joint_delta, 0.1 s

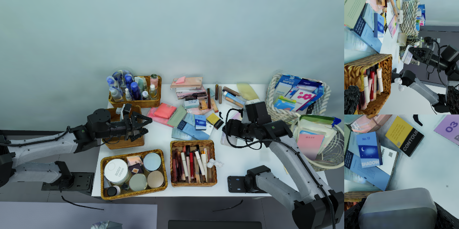R joints 17 53 45 -55 -12 31, 199 -300 131, 35 33 -88, -12 -91 -39, 65. L joints -53 73 33 23 20 -83, 187 50 190, 26 -93 -27, 6 -26 96, 93. Camera -153 -43 950, 46 -1 -89, 2 -100 2

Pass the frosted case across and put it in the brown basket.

R565497455756355670494 L462649475854469417501
